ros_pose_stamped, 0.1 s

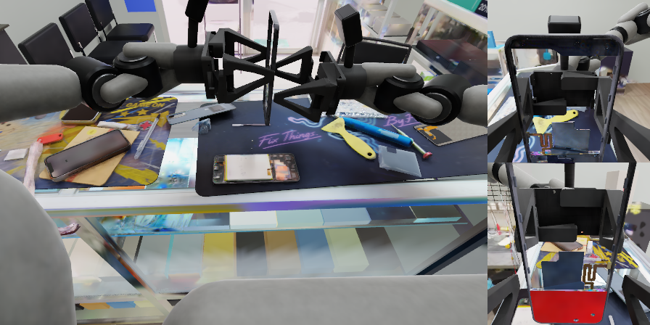R 437 -3 154, 1 100 0, 100 -1 2, 88. L 435 22 186, -1 -100 0, -100 1 -1, 75. Base. Camera 65 62 356, 68 -1 -73, -2 -100 0
right_pose: {position: {x: 0.4374, y: -0.0035, z: 0.1536}, orientation: {x: -0.497, y: -0.502, z: -0.506, w: 0.494}}
right_gripper: {position: 0.0885}
left_pose: {position: {x: 0.4354, y: 0.0216, z: 0.1865}, orientation: {x: 0.496, y: -0.502, z: 0.501, w: 0.501}}
left_gripper: {position: 0.0748}
base: {forward: 0.0000, left: 0.0000, turn_left: 0.000}

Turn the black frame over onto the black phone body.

right_pose: {position: {x: 0.4374, y: 0.0022, z: 0.1541}, orientation: {x: -0.497, y: -0.502, z: -0.506, w: 0.494}}
right_gripper: {position: 0.0900}
left_pose: {position: {x: 0.4355, y: 0.0219, z: 0.1866}, orientation: {x: 0.496, y: -0.503, z: 0.501, w: 0.501}}
left_gripper: {position: 0.0691}
